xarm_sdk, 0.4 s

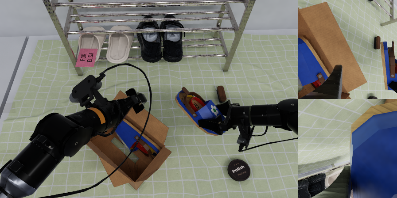R 331 -141 158, 30 79 -53, -71 56 43, 87. L 304 96 276, 61 -44 -66, 13 -76 63, 95. Camera 6 50 777, 54 -2 -84, -3 -100 0
right.set_servo_cartesian([331.4, -140.8, 158.2, 141.1, 46.8, -159.0])
right.set_gripper_position(740)
left.set_servo_cartesian([304.2, 96.5, 276.3, 136.1, -24.2, 30.8])
left.set_gripper_position(810)

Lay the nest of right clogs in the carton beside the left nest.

right.set_servo_cartesian([355.2, -88.0, 193.0, 131.1, 47.7, -169.6])
right.set_gripper_position(390)
left.set_servo_cartesian([317.8, 33.2, 277.7, 129.3, -19.7, 30.2])
left.set_gripper_position(817)
